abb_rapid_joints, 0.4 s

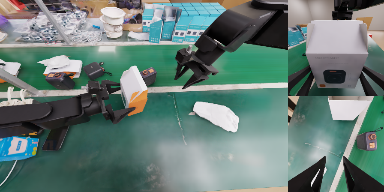R joints -89 46 94 -109 -83 50 59, 428 -112 166, -17 38 -91, 91 40 -1, 45. L joints 49 -65 -93 132 49 6 7, 385 82 134, 38 -91 -16, -93 -38 -3, 98. Torso joints 120. Base. Camera 220 25 425, 50 -1 -87, -1 -100 0
T_ROB_R: MoveAbsJ [-88.8,46.0,93.9,-109.3,-83.1,50.3,59.3], vmax, fine, tool0;
T_ROB_R: g_MoveTo 44.6;
T_ROB_L: MoveAbsJ [49.3,-64.7,-93.0,131.9,49.3,6.2,7.2], vmax, fine, tool0;
T_ROB_L: g_MoveTo 97.8;
Set_torso [120.0];
Set_base [0.0,0.0,0.0];

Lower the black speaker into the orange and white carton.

T_ROB_R: g_MoveTo 45.9;
T_ROB_L: MoveAbsJ [39.4,-64.1,-96.7,127.6,41.4,9.4,21.7], vmax, fine, tool0;
T_ROB_L: g_MoveTo 94.6;
